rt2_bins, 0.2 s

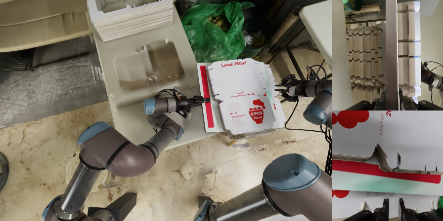R 717 -570 109, 37 30 -88, 89 14 43, 17. L 630 -197 113, 19 -96 -21, 3 -21 98, 19. Camera 325 -28 1036, 26 4 -96, 4 -100 -3

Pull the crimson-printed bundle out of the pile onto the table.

0 128 128 137 122 133 128 88 128 128 129 127 128 128 255
